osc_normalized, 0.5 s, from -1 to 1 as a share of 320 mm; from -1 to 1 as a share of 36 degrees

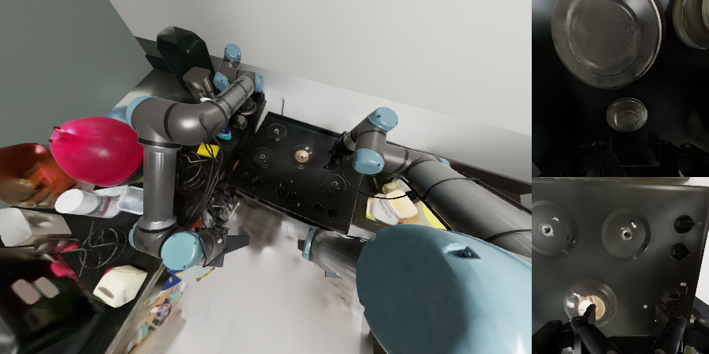R 427 -241 196, 6 19 -98, -95 31 1, 83. L 882 340 165, 20 37 -91, -87 50 1, 54. Camera 68 8 855, 36 7 -93, 7 -100 -4

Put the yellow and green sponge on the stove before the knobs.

[0.002, 0.062, 0.000, 0.000, 0.000, 0.000, -0.90, -0.151, -0.388, 0.038, 0.000, 0.000, 0.000, -0.23]
